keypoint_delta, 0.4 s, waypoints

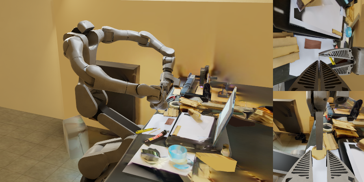R 162 739 1687, 20 61 77, 97 0 -26, 47. L 170 731 1713, -18 73 -66, -19 -69 -70, 2. Camera 818, 0 34 94, 100 0 0

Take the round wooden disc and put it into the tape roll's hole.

R498497497483500504516501494 L502501503502504503500498496
